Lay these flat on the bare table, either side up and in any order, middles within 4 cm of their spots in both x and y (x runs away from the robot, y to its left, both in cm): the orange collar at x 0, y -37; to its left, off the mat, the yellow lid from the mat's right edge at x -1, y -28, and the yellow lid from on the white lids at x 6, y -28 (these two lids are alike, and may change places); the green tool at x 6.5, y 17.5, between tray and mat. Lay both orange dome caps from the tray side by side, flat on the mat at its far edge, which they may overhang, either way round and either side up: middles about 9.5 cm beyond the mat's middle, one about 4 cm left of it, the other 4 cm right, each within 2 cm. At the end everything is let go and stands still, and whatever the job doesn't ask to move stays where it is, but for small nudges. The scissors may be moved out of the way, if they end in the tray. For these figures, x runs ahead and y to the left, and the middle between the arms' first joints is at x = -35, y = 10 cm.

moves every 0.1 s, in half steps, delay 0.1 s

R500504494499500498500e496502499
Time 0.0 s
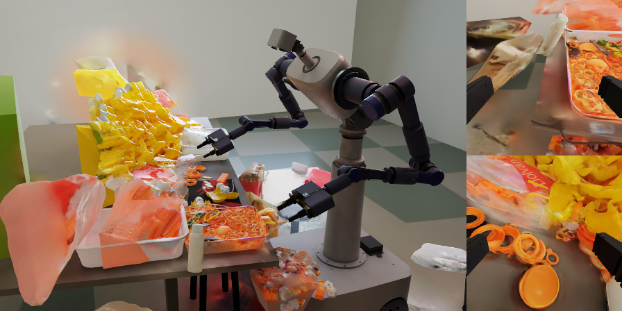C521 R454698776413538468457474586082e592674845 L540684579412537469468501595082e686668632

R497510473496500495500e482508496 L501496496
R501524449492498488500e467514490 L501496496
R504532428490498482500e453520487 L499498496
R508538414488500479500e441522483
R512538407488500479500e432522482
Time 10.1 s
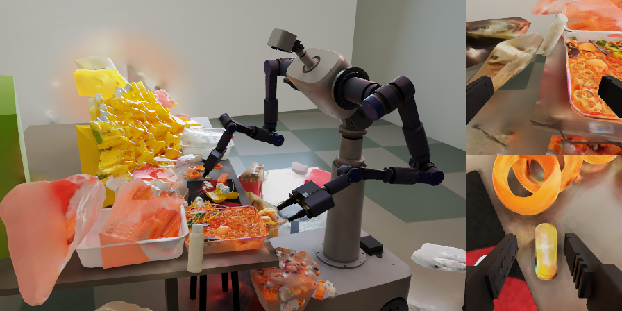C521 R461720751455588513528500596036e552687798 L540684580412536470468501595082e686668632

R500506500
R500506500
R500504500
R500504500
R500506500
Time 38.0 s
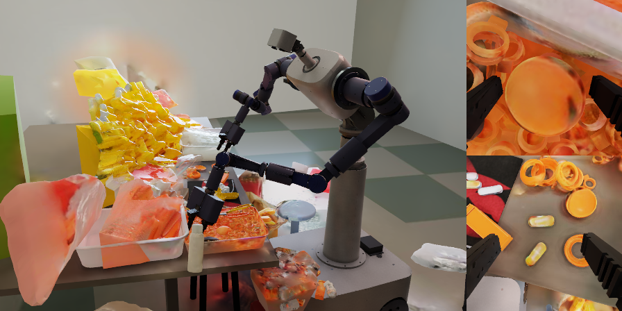C521 R480696772450583476457501590063e542662869 L460712594463588472440500580068e572666603

L502504499
hold
hold
hold
hold
L500500500500500500487
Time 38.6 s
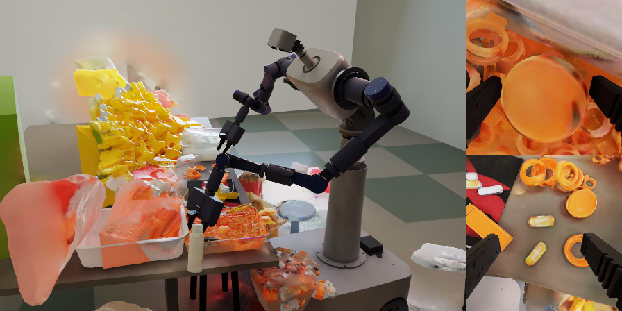C521 R480696772450583476457501590063e542662869 L460713594463588472440500580068e573666603

L500500500500500500487
L500500500500500500492
L500500500500500500493
L500500500500500500493
hold
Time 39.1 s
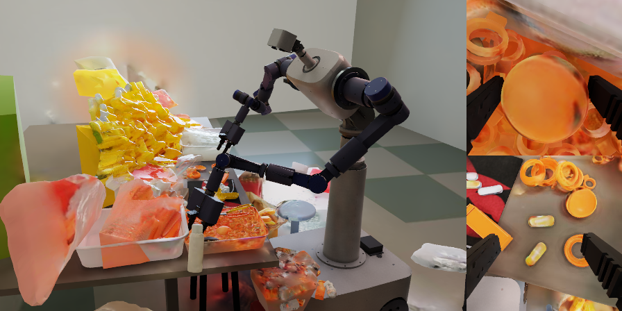C521 R480696772450583476457501590063e542662869 L460713594463588472440500580064e573666603

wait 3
L508484506
L516468509
L524462526
L532462537
L539462563
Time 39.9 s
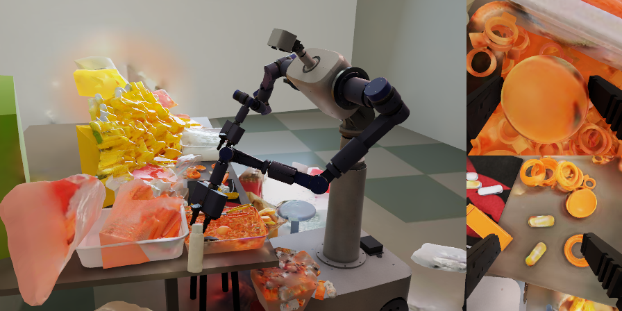C521 R480696772450583476457501590063e542662869 L464708596463589472440500580064e574667603

L541460585501502502490
L520476610499530504490
L500492625500556506490
L489504631501562508490
L483508633501560508490
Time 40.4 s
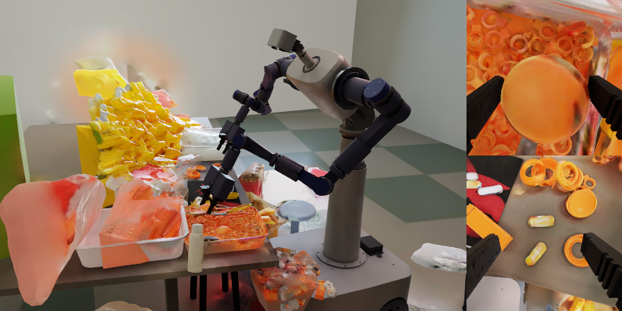C521 R480696772450583476457501590063e542662869 L469700624453587483463499593064e579671610

L482508636501560508490e506506528
L480506636501560508490e497500529
L481506638500560506490
L482506636500562506490
L476508629501560508490
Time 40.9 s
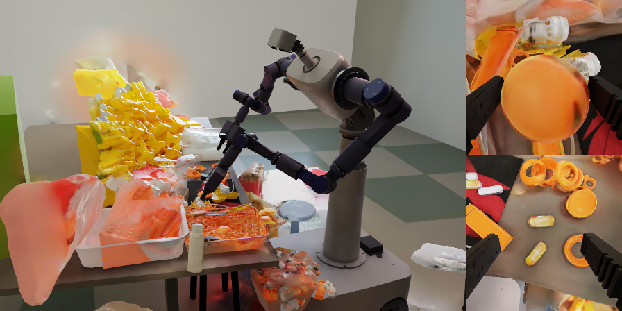C521 R480696772450583476457501590063e542662869 L465703660446583513521498598064e578671616

L472512624501558508490
L467516609500532506490
L461518594501508502490
L459524589
L453526584
